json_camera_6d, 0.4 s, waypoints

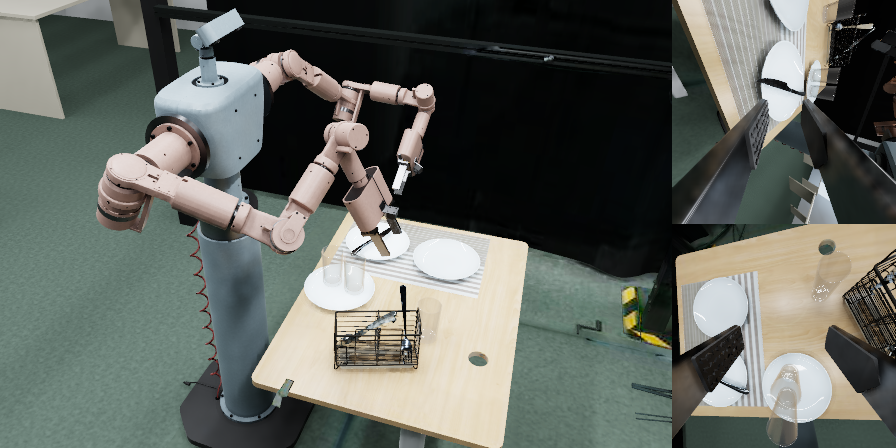R 141 43 1546, 44 78 45, -40 62 -68, 82. L 201 -116 1951, -34 88 -32, -24 -41 -88, 30. Camera 1123, 0 -83 -56
{"right": {"position": [0.141, 0.043, 1.546], "rotation": [0.804, -0.113, -0.584, -0.404, 0.617, -0.675], "gripper": 0.082}, "left": {"position": [0.201, -0.116, 1.951], "rotation": [0.911, 0.224, -0.347, -0.236, -0.408, -0.882], "gripper": 0.030}}

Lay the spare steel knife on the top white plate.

{"right": {"position": [0.202, 0.071, 1.446], "rotation": [0.490, 0.260, -0.832, -0.807, 0.496, -0.320], "gripper": 0.082}, "left": {"position": [0.202, -0.116, 1.950], "rotation": [0.911, 0.224, -0.348, -0.236, -0.408, -0.882], "gripper": 0.030}}
